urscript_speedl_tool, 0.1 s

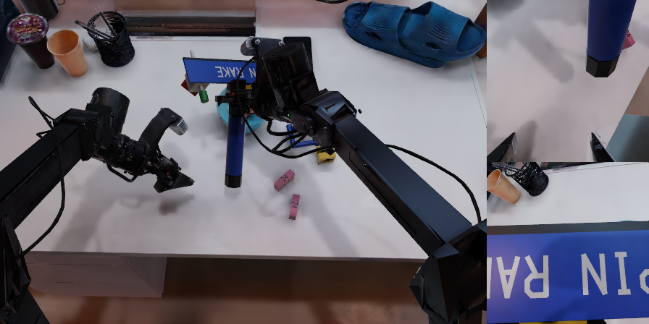R -25 647 470, -54 60 58, 84 45 31, 34. L -137 749 361, 67 75 3, 56 -47 -68, 48. Camera 843, -2 89 46, 100 3 0

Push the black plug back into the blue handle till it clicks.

speedl(in_tool([-0.013, 0.100, -0.081, -0.07, -0.32, -0.27]), a=5) # right
rq_move(188) # right
speedl(in_tool([0.000, 0.000, 0.000, 0.00, 0.00, 0.00]), a=5) # left
rq_move(109) # left
